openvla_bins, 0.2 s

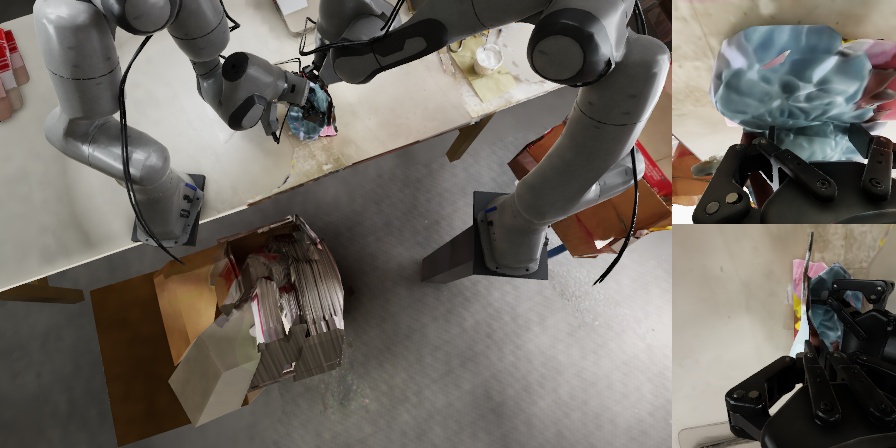R -33 -376 1132, -15 27 95, -92 33 -24, 9. L -53 -349 1219, 50 -1 87, -37 -91 20, 80. Camera 1147, 0 -22 -98

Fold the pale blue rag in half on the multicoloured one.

128 128 128 128 128 128 1 128 128 128 128 128 128 232
